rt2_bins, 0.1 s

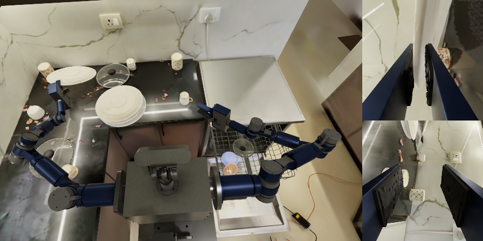R 461 -178 140, 66 74 -14, 9 10 99, 40. L 745 696 109, 94 32 -5, -4 -3 -100, 8. Camera -167 -45 1032, 53 -2 -85, -6 -100 -1

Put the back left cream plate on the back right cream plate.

0 128 128 128 128 128 128 136 124 126 130 128 128 128 255
